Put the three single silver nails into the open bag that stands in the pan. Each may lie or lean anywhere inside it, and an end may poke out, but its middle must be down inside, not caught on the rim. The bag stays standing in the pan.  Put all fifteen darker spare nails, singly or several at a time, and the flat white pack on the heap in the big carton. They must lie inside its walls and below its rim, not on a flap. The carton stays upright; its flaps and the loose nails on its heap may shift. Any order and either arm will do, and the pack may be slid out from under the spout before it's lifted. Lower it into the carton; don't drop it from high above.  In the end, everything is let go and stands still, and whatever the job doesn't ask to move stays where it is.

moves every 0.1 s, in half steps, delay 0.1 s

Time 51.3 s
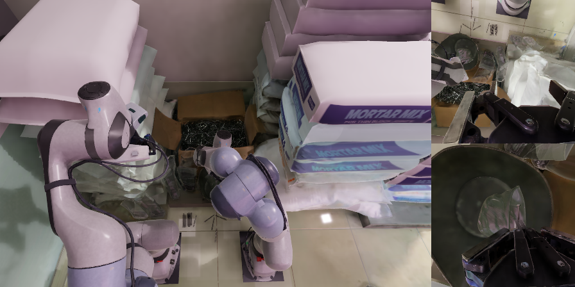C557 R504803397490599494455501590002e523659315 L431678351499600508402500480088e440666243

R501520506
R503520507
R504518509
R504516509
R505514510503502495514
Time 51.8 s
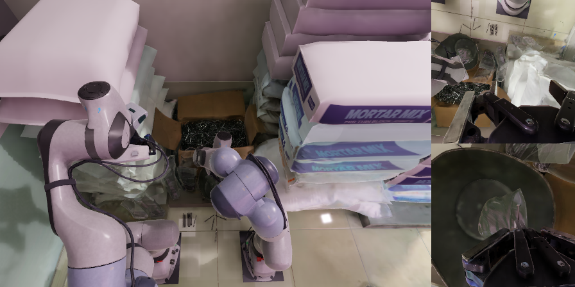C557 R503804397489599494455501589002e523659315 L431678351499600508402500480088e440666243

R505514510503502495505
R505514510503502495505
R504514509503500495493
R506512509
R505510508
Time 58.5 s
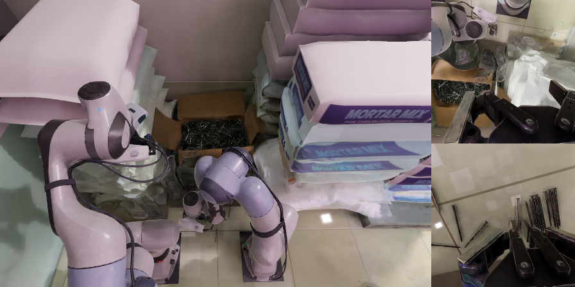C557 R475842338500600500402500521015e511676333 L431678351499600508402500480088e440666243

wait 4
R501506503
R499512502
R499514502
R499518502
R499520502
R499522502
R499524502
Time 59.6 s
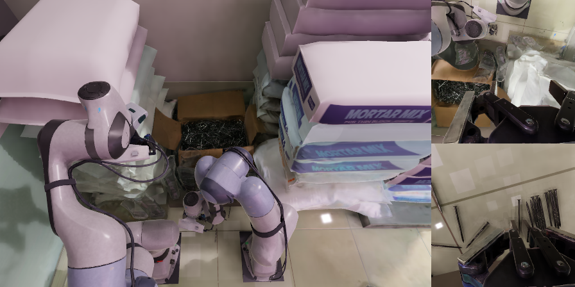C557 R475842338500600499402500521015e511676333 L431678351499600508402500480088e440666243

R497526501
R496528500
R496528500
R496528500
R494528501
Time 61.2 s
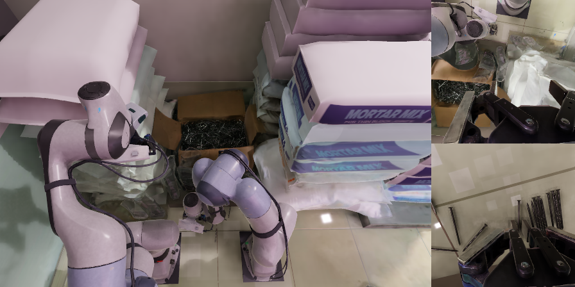C557 R475845338500600500402500521015e508678332 L431678351499600508402500480088e440666243

R503506499499500497486
R507504497
R507504497
R507504497
R507504497
R507504497
R507504497
R507504497
R507504497
R507504497
R507504497
R507504497
R507488497
R507472497
R507430497495500497497
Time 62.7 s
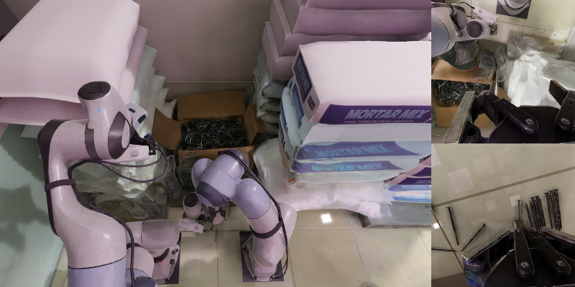C557 R474845338499600500402499521002e509678333 L431678351499600508402500480088e440666243

R508388498492500497497
R513360506491500499497
R529348511492498497497
R547382511
R554422504502496494497
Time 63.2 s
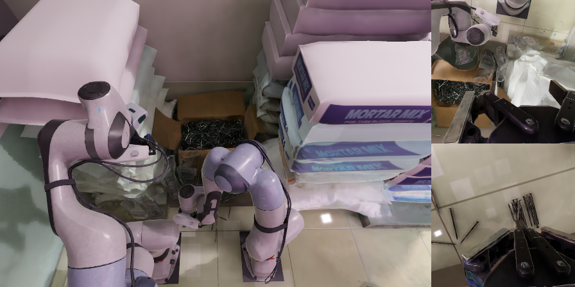C557 R468831338497600492403499522002e524670339 L431678351499600508402500480088e440666243

R551458494503496492497
R542476489503498492497
R537480490503498492497
R532478494504498493497
R525476502505498496497
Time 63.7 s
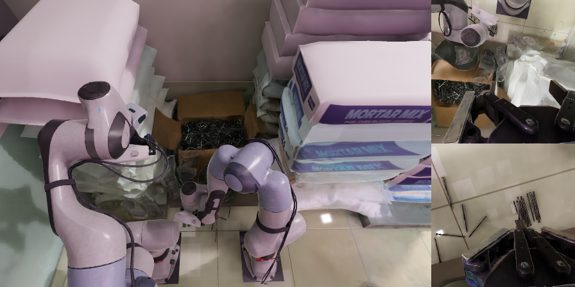C557 R472826337499600491402501522002e531665337 L431678351499600508402500480088e440666243

R518474509506498499497
R509478515
R503484514
R499492509
R496500502
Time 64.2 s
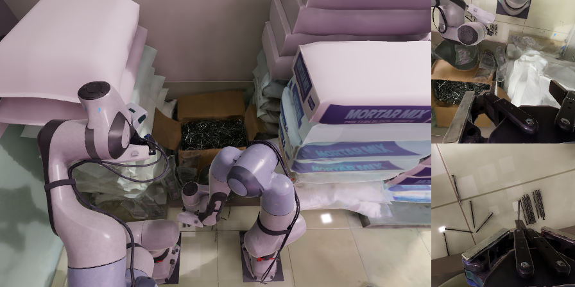C557 R475823338500600494402502521002e533662333 L431678351499600508402500480088e440666243

R496504500
R494506498
R494506498
R495506497
R495506497
R495506497
R494506498
R494506498
R494506498
R494506498
R494506498
R494504501
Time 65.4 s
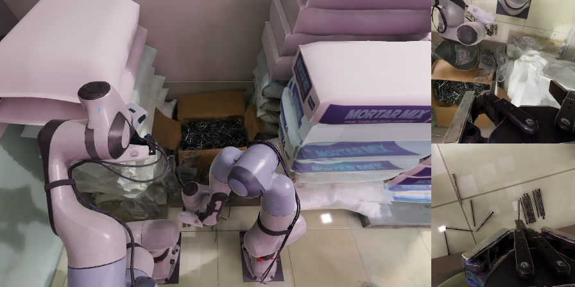C557 R475823338500600494402502521002e533662333 L431678351499600508402500480088e440666243

R494502501
R496500502
hold
hold
hold
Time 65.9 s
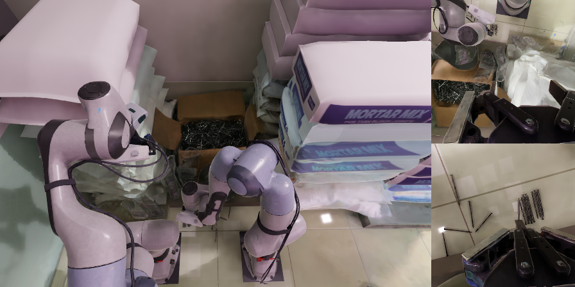C557 R475823338500600493402501521002e534662334 L431678351499600508402500480088e440666243

hold
R509468513489500498497
R516438527479502499497
R529406547468500498497
R543384570464500496497
R558378587463498495497
R564380593461498494497
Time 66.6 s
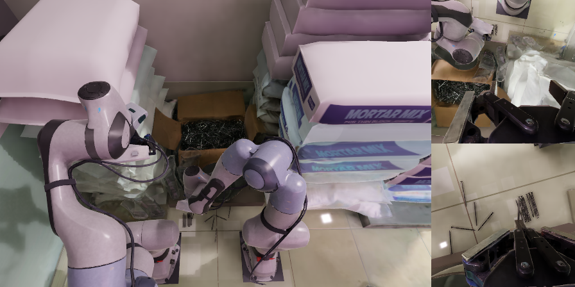C557 R476812343498596473402504521002e547660336 L431678351499600508402500480088e440666243

R562398592475510494497
R557414589489522495497e509466430
R552436578505534492497e475458398
R556452569519538486497
R559464564527540479497
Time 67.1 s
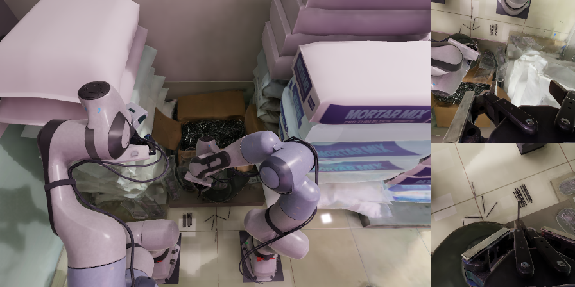C557 R483795362488590458406503533002e558656331 L431678351499600508402500480088e440666243

R565472562531542474497
R571484567533544471497
R574492571533546471497
R571496571532550473497
R566496571528552475497
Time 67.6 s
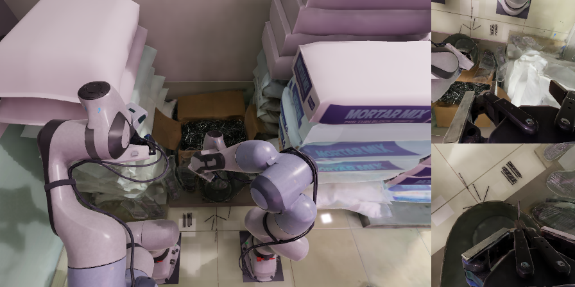C557 R489790374486596474418503558002e551651317 L431678351499600508402500480088e440666243

R565496572525552476497
R564496574525552476497
R563502576524550473497
R560508574523548472497
R547524561518540479497
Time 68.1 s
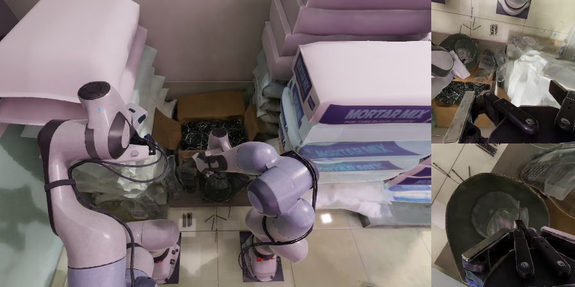C557 R499789389492599492441502581002e550651315 L431678351499600508402500480088e440666243

R528534549510530488497
R510534533504520498497
R499538523499512502497
R495536518499508502497
R495534516
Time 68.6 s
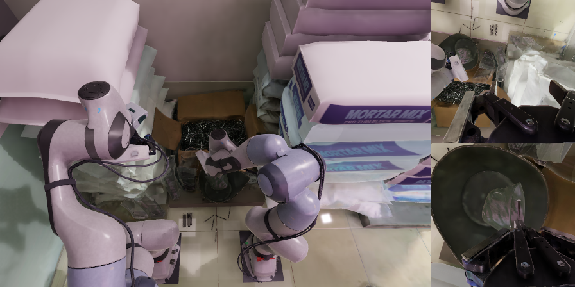C557 R505794397500600500454500589002e559653325 L431678351499600508402500480088e440666243

R496528514
R497524512
R497522512
R499522513
R498522511
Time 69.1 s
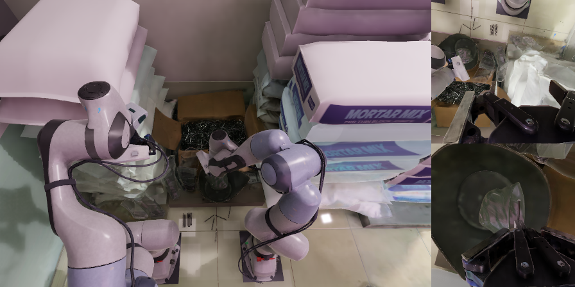C557 R505799398499600499455501589002e562656332 L431678351499600508402500480088e440666243

R498522511
R498516511
R499510509
R499506509
R499504509
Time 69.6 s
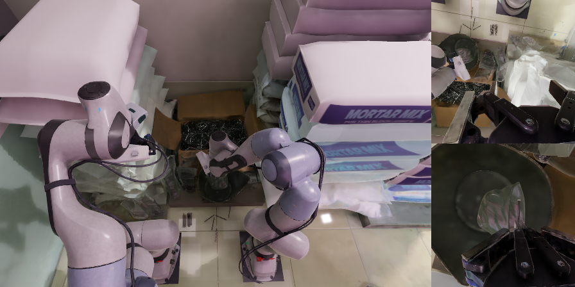C557 R505802398498600498455501589002e563658335 L431678351499600508402500480088e440666243

R501504510
R502504508
R500504507
R500502504
hold
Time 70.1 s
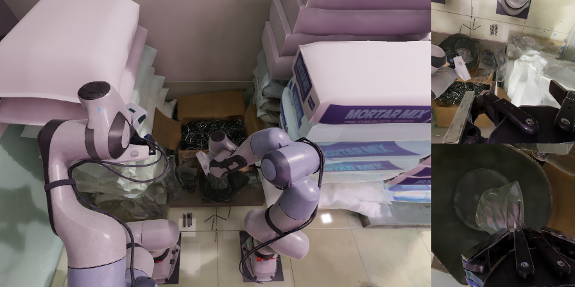C557 R505802399500600500456500590002e563658335 L431678351499600508402500480088e440666243

hold
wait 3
R502504497
R504506498
R504512498
R504514498
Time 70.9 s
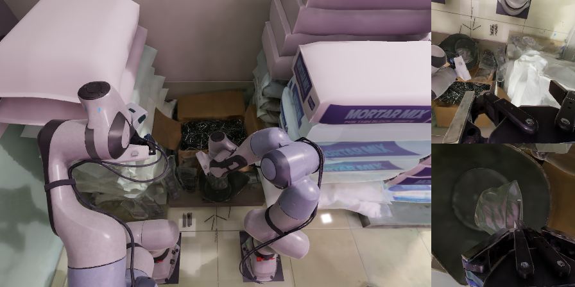C557 R505802400500600500456500590002e563658336 L431678351499600508402500480088e440666243

R501516498
R498514499
R496512500
R496508500
R494504501
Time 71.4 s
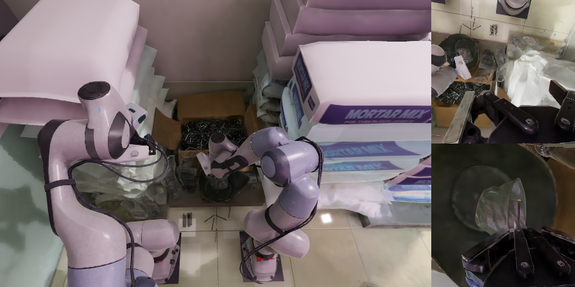C557 R506805399501600499456501590002e563659338 L431678351499600508402500480088e440666243

R494502501
R496500502502500501514
R496500502502500501505
R497498501502500501505
R497498501500500500493
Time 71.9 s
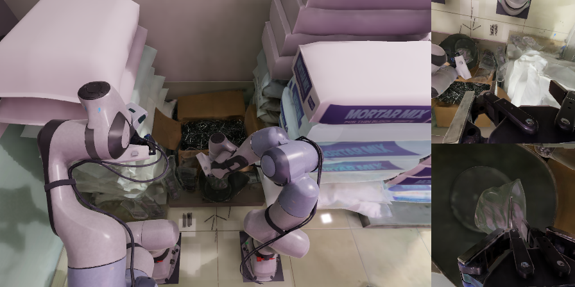C557 R505806399500600500456500590011e563660339 L431678351499600508402500480088e440666243

hold
hold
R501492498
R501484498
R501464498
R502444497
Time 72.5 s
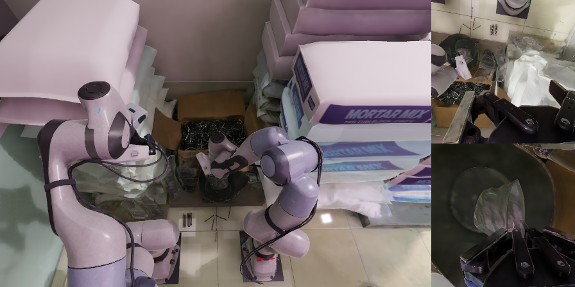C557 R505805400500600500456500590007e563659338 L431678351499600508402500480088e440666243

R500434488
R506428480
R504438464500482496528
R502452449499466497528
R503470436498454499526
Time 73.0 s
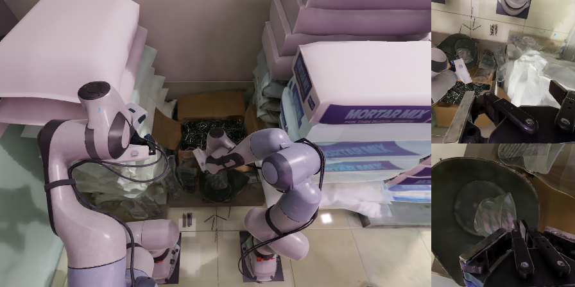C557 R498796399494600498453499588016e563656332 L431678351499600508402500480088e440666243

R506486431497450501513
R508494432496448500500
R506498435496448500500e449480435
R502502437494448498500e451482443
R500502436494448498500
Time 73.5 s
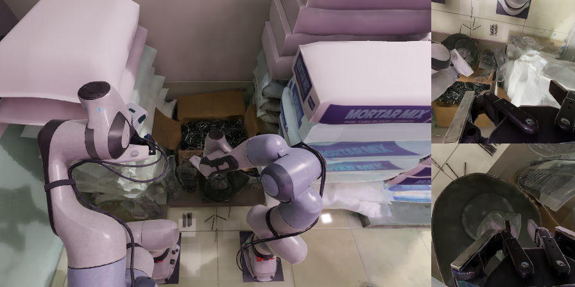C557 R492792388488599492428497569035e560653324 L431678351499600508402500480088e440666243

R499504438495448497500
R496504438495446497500e482494477
R498508440492446497500e495500497
R495512440489446498500
R489514439487446499500
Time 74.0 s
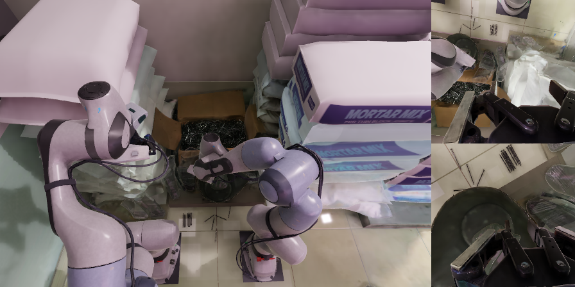C557 R488791377490598484409497541035e557652322 L431678351499600508402500480088e440666243

R477516436485444502500
R469516437481444504500
R467518441478444505500
R459528438485452505500
R454538435493460503500
